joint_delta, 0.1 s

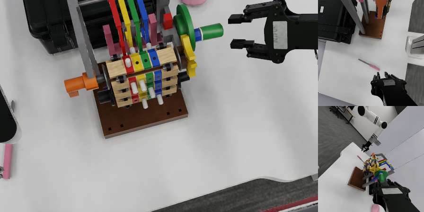R joints 8 86 -108 -76 -53 -51 29, 383 -134 261, 45 82 -37, 64 0 77, 35. L joints -26 -113 76 88 -19 -102 75, 330 293 126, 12 -2 -99, -96 -24 -11, 26. Camera 110 69 822, 32 -9 -94, -27 -96 0

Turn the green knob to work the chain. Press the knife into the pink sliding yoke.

R500500500500500500500501 L506495492484504522418499
